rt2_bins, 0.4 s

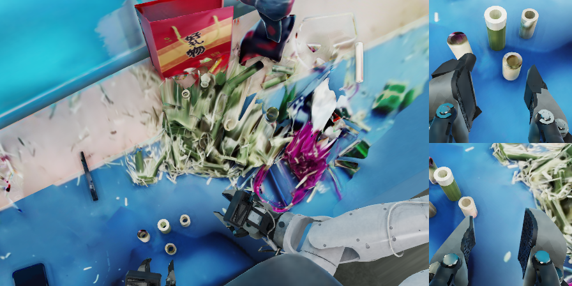R 355 -93 130, 75 52 -40, 57 -82 0, 40. L 313 87 85, 75 -52 -41, -57 -82 0, 39. Camera 188 20 1246, 26 -15 -96, -49 -87 0

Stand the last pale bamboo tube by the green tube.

0 128 128 128 128 128 128 171 130 147 158 128 128 128 170
